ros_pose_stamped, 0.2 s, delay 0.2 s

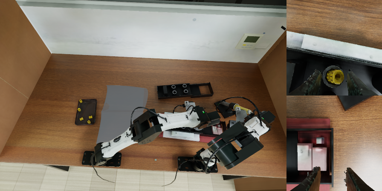R 191 -439 95, 37 -2 -93, -7 -100 -1, 29. L 235 -190 85, 52 9 -85, 12 -99 -3, 32. Camera -145 38 925, 52 1 -85, 5 -100 2
right_pose: {position: {x: 0.1910, y: -0.4390, z: 0.0951}, orientation: {x: 0.981, y: -0.034, z: 0.191, w: 0.003}}
right_gripper: {position: 0.0290}
left_pose: {position: {x: 0.2350, y: -0.1897, z: 0.0855}, orientation: {x: -0.960, y: -0.056, z: -0.273, w: 0.033}}
left_gripper: {position: 0.0324}

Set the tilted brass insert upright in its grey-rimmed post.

right_pose: {position: {x: 0.1907, y: -0.4391, z: 0.0950}, orientation: {x: 0.981, y: -0.034, z: 0.190, w: 0.003}}
right_gripper: {position: 0.0299}
left_pose: {position: {x: 0.2338, y: -0.1891, z: 0.0863}, orientation: {x: -0.960, y: -0.057, z: -0.272, w: 0.029}}
left_gripper: {position: 0.0258}
